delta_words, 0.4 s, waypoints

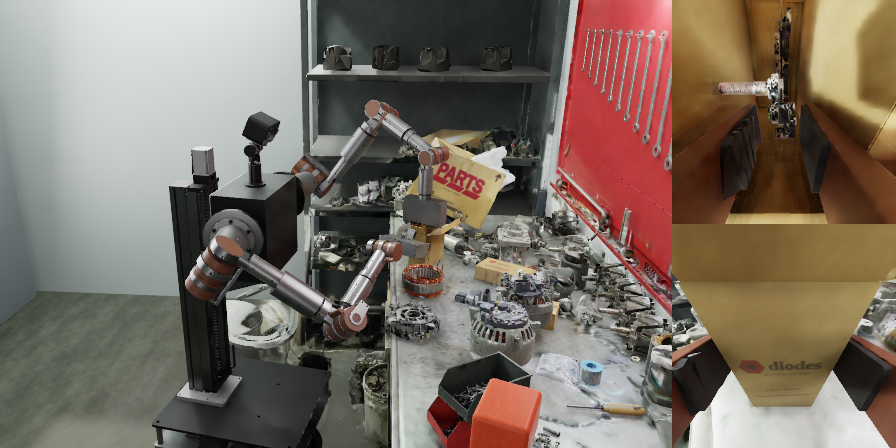R 282 761 1880, 60 26 76, 79 0 -62, 68. L 301 746 1893, 1 100 -1, 80 -2 -61, 27. Base. Camera 848, 0 34 94, 100 0 0

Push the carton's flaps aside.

R right 0 tipaway 0 close 6 L right 1 down 3 close 27
